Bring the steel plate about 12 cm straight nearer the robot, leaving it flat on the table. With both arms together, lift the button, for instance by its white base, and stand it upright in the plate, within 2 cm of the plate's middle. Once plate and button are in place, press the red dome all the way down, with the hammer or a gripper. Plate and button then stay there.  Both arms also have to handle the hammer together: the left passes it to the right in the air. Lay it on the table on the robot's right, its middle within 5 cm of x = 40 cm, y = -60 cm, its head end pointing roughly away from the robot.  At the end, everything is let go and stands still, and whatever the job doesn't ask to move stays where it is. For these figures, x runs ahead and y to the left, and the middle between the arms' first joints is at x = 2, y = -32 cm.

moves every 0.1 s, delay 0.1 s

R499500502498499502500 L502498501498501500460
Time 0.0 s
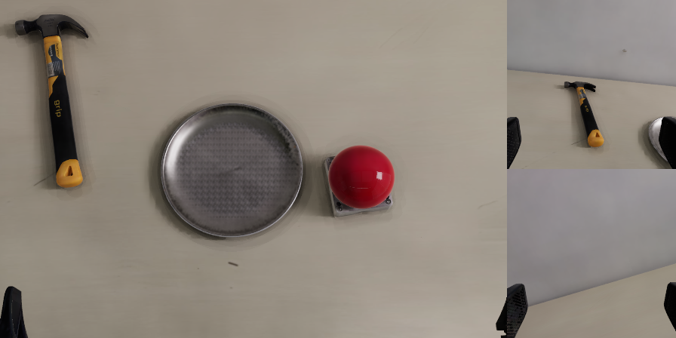C571 R579650281505491600595532498100 L425664271503514599599487499100

R498499503496499504500 L504496502497502501460
R496498508491498509500 L508493505493504502460
R495495512487497512500 L511488507491506503460
R493494514485497515500 L515485510489508503460
R492495516484498516500 L517485512489509503464
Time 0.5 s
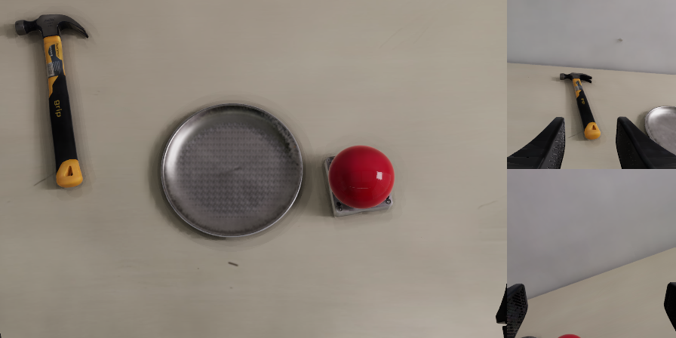C571 R578650283503503600592539496100 L427662272507523597599489495028

R491497517483498517500 L518487514488510504480
R491498518482499516500 L519488516488510504500
R490499519481500516500 L520490518488510505500
R490500519481501516500 L521492519488510505500
R489502520481502515500 L523494520488510505500
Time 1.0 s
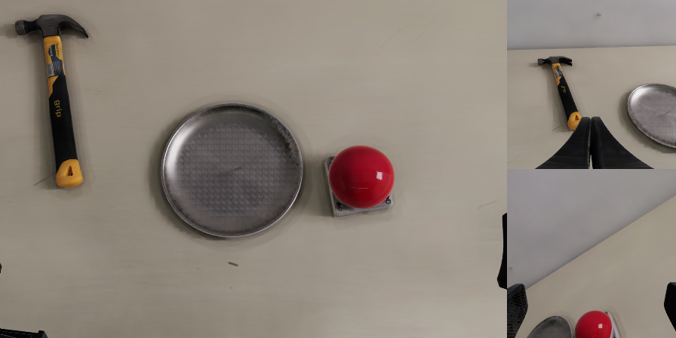C571 R575650290498528596581557485100 L434657279517541590598493484000

R488503520481503515500 L525495520488510505500
R488505521481504513500 L526498521488510505500
R489506521481505512500 L526500522488510505500
R489508521481505511500 L527503522488510506500
R488509521480506511500 L529505522489510506500
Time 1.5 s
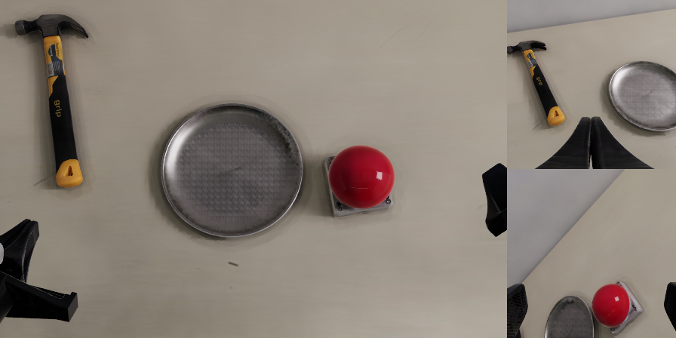C571 R570654298494553585567565464100 L443656288525558577596496471000

R487511521480507510500 L531507522489510506500
R485512521480507510500 L532509522489510506500
R485515520480508509500 L533513521489510506500
R485516520480509508500 L534516520489511506500
R484519519479510508500 L534517518490511506500
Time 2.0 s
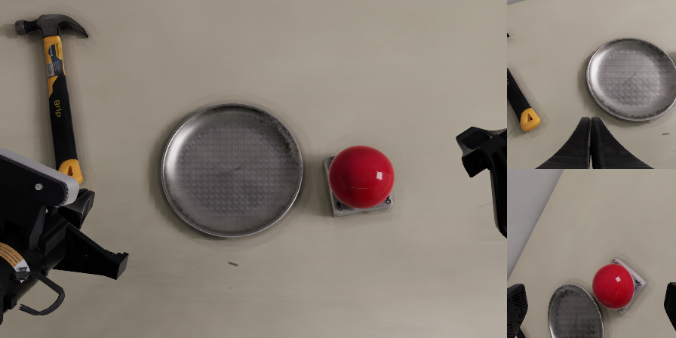C571 R564660306493574566553559439100 L455661298530573562591498459000

R484520518479511507500 L535519517490511506500
R489513512486507504500 L525513511493508504500
R489514510487508503500 L525515510493508504500
R487517511485509503500 L529518510492508505500
R489514510488508503500 L524515508494507504500
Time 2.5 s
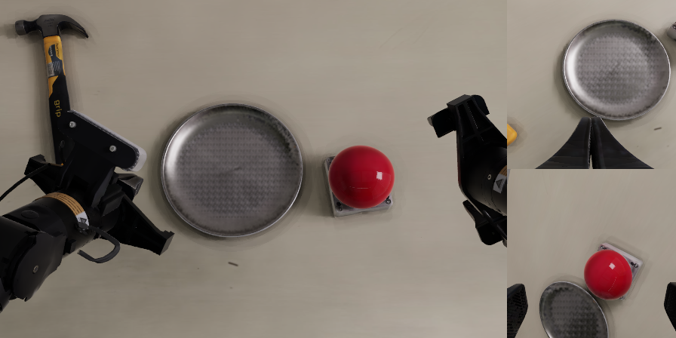C571 R559668311494588547541545421100 L466668305530583548585499448000

R490517510486508501500 L525518507493507504500
R488520510485509501500 L527521507493508505500
R490517508487508501500 L523517505494507504500
R489520507487509500500 L524520504494507504500
R488520506487509499500 L524521503494507504500
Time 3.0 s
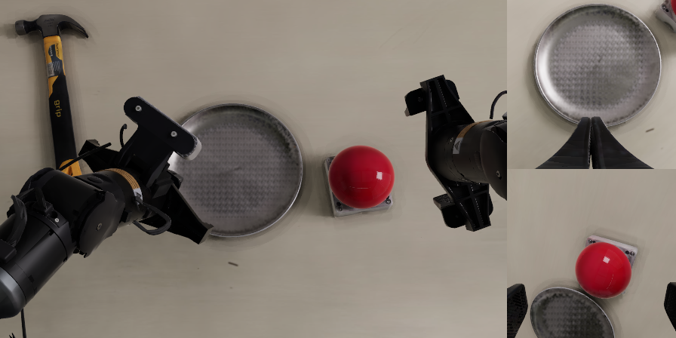C571 R554675314498595530529530409100 L476677308529589536580499440000

R489518506488509499500 L523519503494506503500
R491518504488508498500 L520517501495506503500
R493516504490507498500 L517514500496505502500
R494514503491507498500 L515512500496504502500
R496512502493506498500 L513510500497504501500
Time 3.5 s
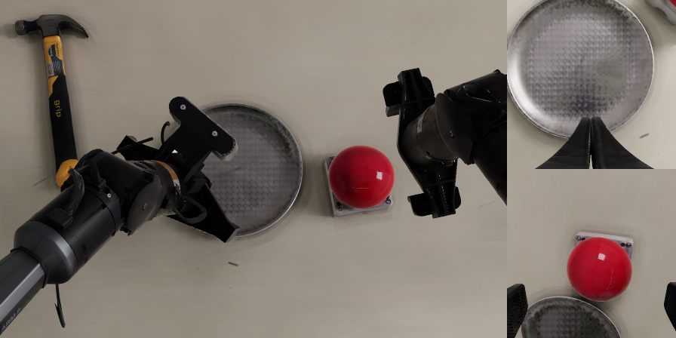C571 R549683316501599516519515403100 L483685310526592527575498434000

R497510501494505498500 L511508500497503501500
R498506501496503498500 L509504500498502500500
R499505501496502498500 L508504499498502500500
R499505501496502498500 L508504499498502501500
R499506501496502498500 L509505499498503501500
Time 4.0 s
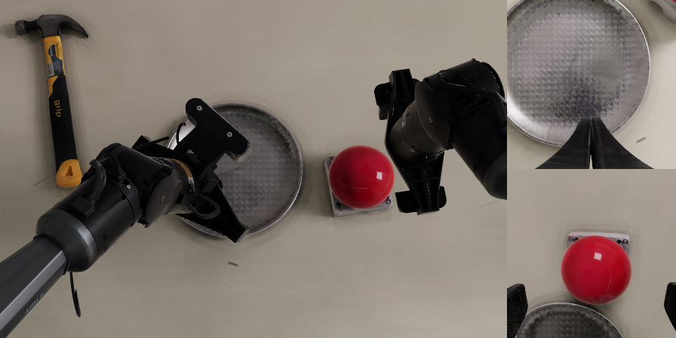C571 R548686317503600509514509401100 L486688310526594524573497432000

R498507501496503498500 L509506499498503501500
R499505500497502498500 L507503500
R500503500 L505501499
L504499499
L504499499
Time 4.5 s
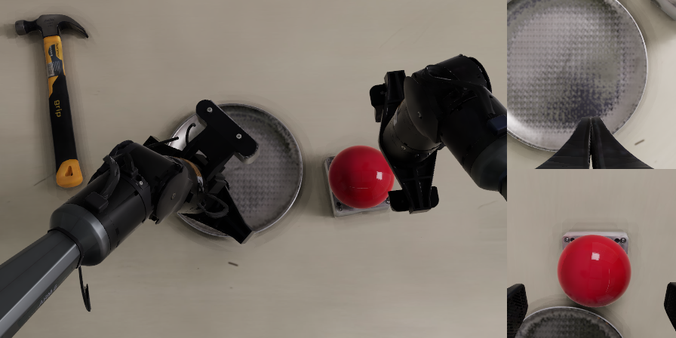C571 R547688317504600506511506401100 L488690310525594521572497431000

R502500500 L504499500
L504499500
L503499499
hold
hold
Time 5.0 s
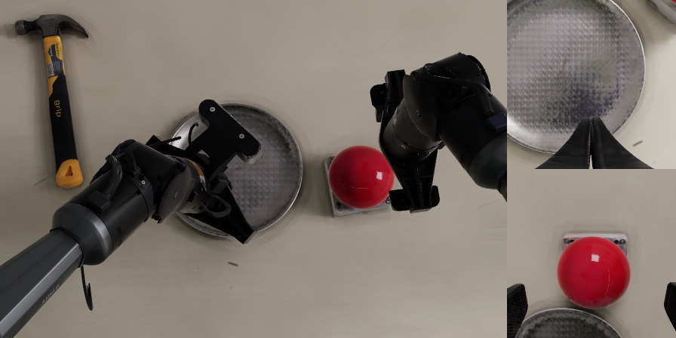C571 R547688317505600505511505401100 L488690310525594521572497430000

hold
hold
L502514500498500502500
L505528500496500504500
L507539500495499505500
L507543501495499506500
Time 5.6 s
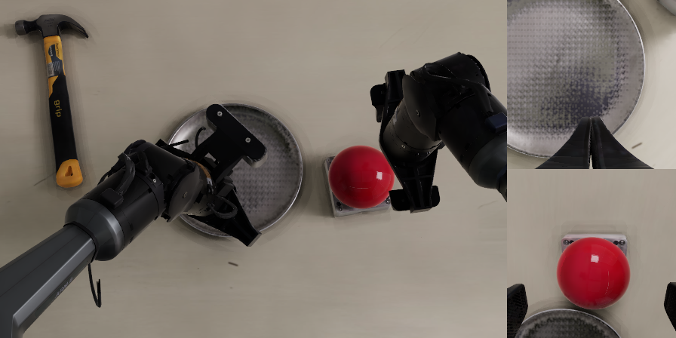C571 R547688317505600505511505401100 L490696309523596517571496430000

L505528503498499503500
L503519503
L502515503502500501500
L502517502
L500521500
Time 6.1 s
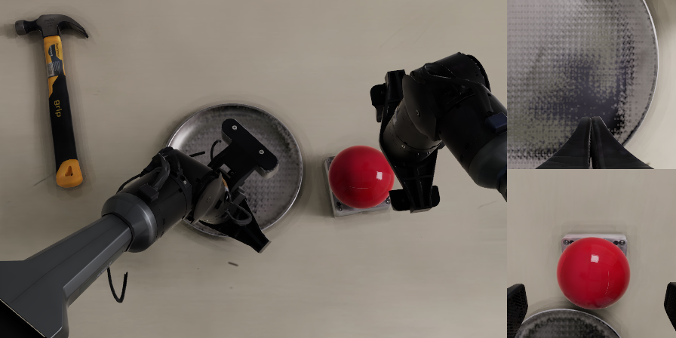C571 R547688317505600505511505401100 L492707309519597513571496430000

L498518495
L497515490
L497510484
L497506482
L497503473500499501500
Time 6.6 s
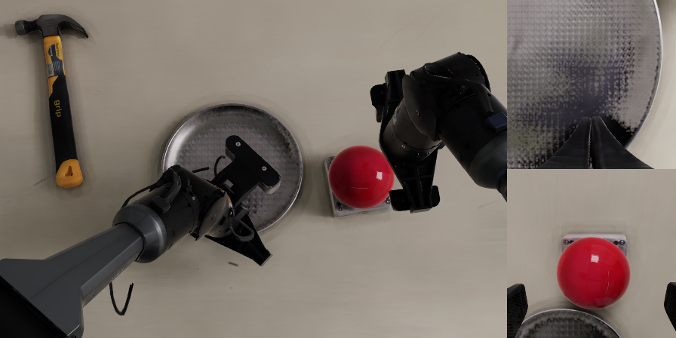C571 R547688317505600505511505401100 L492713306518597513571496430000

L496502465499499501500
L496503457498499502500
L495503456498499502500
L496502471
L495502474499500502500
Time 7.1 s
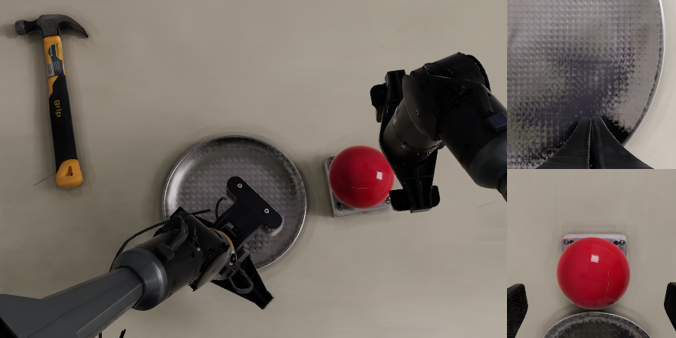C571 R547688317505600505511505401100 L492713292517598512572496430000

L495502475
L494503473
L495503479
L495503483499499502500
L494503485
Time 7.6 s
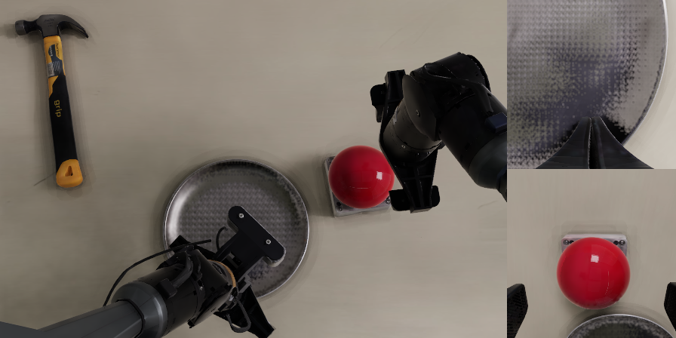C571 R547688317505600505511505401100 L492713283516598511572497430000

L494503485
L493503485
L493503486
L493503487
L493503488
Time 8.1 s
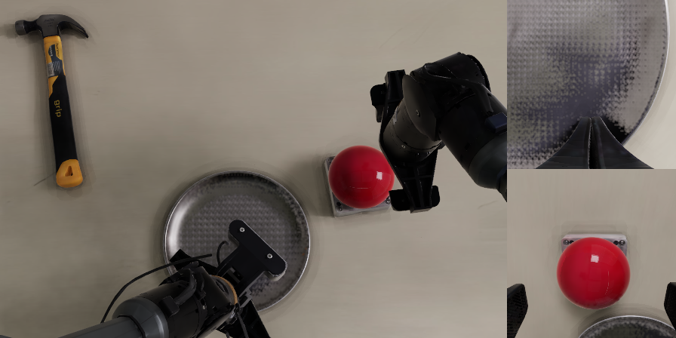C571 R547688317505600505511505401100 L492713279515598511572497431000

L494503490
L494503492
L494503494
L494503495
L494503496
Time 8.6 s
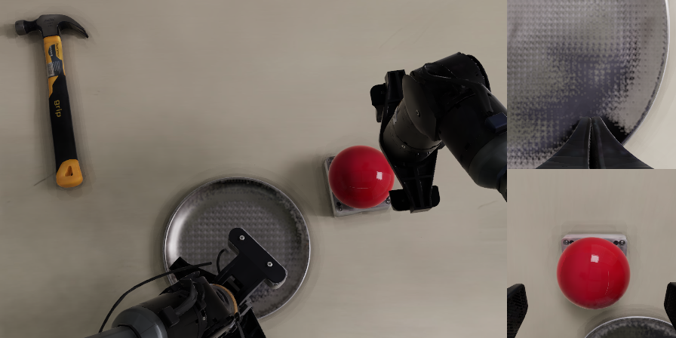C571 R547688317505600505511505401100 L492713277515598511572497431000

L493503496
L494503496
L494503497
L495503498
L495503498
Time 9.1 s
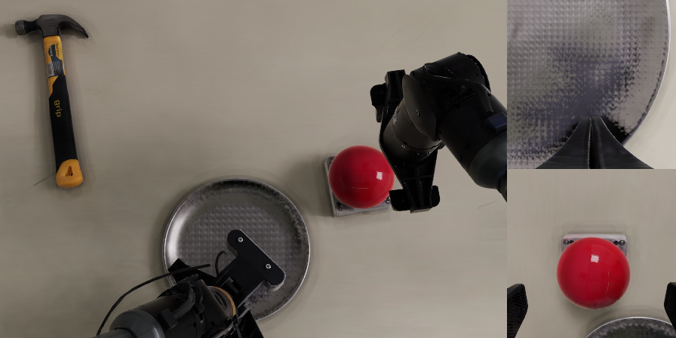C571 R547688317505600505511505401100 L492713276515598512572497431000

L496502498
L496502498
L497502499
L498502499
L498502499
L498501499
R503505502499500502500 L499487503
R505509503498500503500 L499472507
R504508502499500503500 L501474507
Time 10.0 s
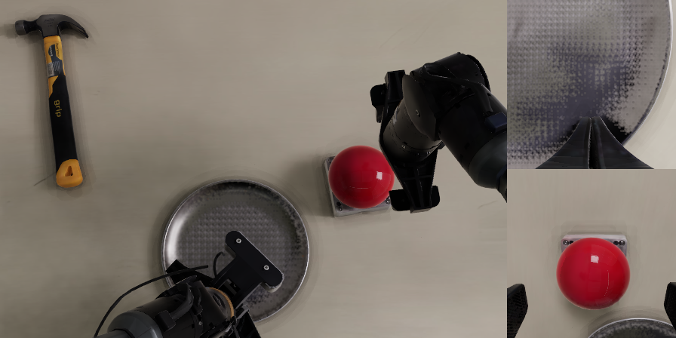C571 R548688317505600505511504401100 L490713275513599510572498431000

R506512503498500504500 L514470521502505497540
R507516504498499506500 L525468532504509494540
R508517503497499506500 L527468534505510493540
R507520503497500506500 L529476535505512492540
R506522503497500507500 L531484538505514492540
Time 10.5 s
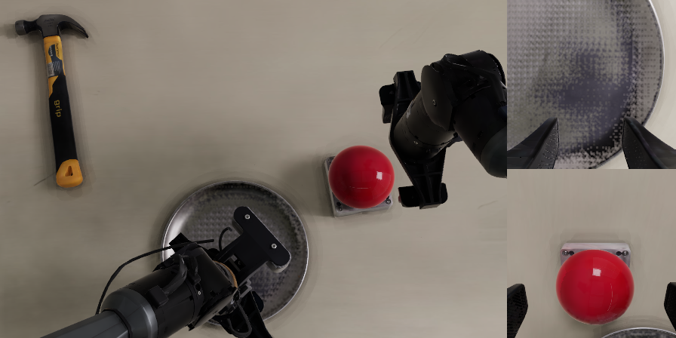C571 R550693318500600502511502401100 L493704282513599509566498425053

R506521502497500506500 L530487537505514493538
R504523502498500506500 L531487538505515492522
R501524501498500506500 L533486540505516492508
R500523501498500506500 L531486538504515492500
R497522500499500505500 L532486539504515492500
